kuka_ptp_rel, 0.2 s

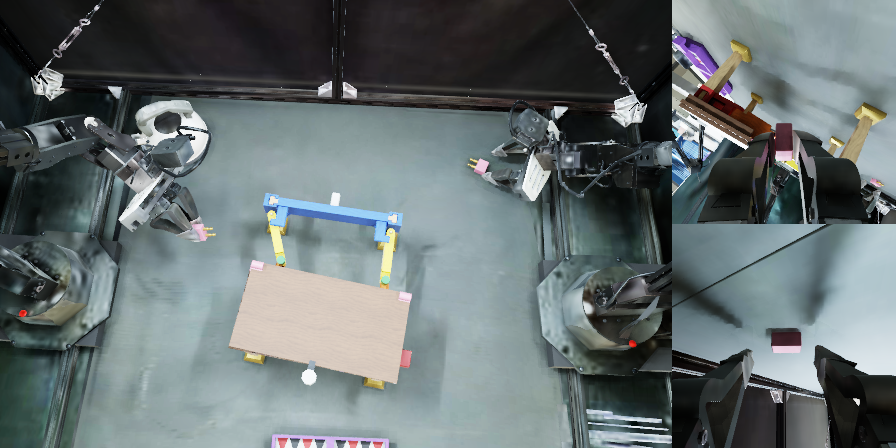R joints -86 7 58 -89 -39 39, 283 -307 26, 29 65 -70, -91 42 0, 47. L joints 60 -9 55 -62 67 91, 87 215 119, -45 -68 -57, 84 -12 -52, 14. Camera -184 -12 924, 35 0 -94, 4 -100 1

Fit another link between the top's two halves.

R: PTP_REL {A1 0.92, A2 1.07, A3 -0.31, A4 1.78, A5 0.33, A6 -1.27}
R: GRIP(48.1)
L: GRIP(0.0)
